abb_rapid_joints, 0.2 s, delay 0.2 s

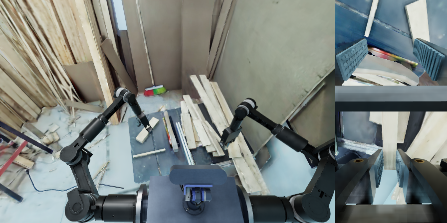R joints 6 47 -89 94 94 19, 411 -269 199, -1 0 -100, 45 -89 0, 17. L joints -10 58 -67 81 -89 18, 526 238 231, 10 -14 -99, 79 61 0, 67. Camera -127 66 1237, 62 3 -78, 1 -100 -3
T_ROB_R: MoveAbsJ [5.6,46.6,-88.6,94.2,94.3,18.8], vmax, fine, tool0;
T_ROB_R: g_MoveTo 17.2;
T_ROB_L: MoveAbsJ [-9.5,57.5,-66.5,81.5,-88.6,17.5], vmax, fine, tool0;
T_ROB_L: g_MoveTo 66.7;

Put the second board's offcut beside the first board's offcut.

T_ROB_R: MoveAbsJ [7.9,57.0,-85.6,96.3,94.8,2.6], vmax, fine, tool0;
T_ROB_R: g_MoveTo 2.1;
T_ROB_L: MoveAbsJ [-14.5,59.5,-73.3,76.0,-91.2,20.6], vmax, fine, tool0;
T_ROB_L: g_MoveTo 56.5;
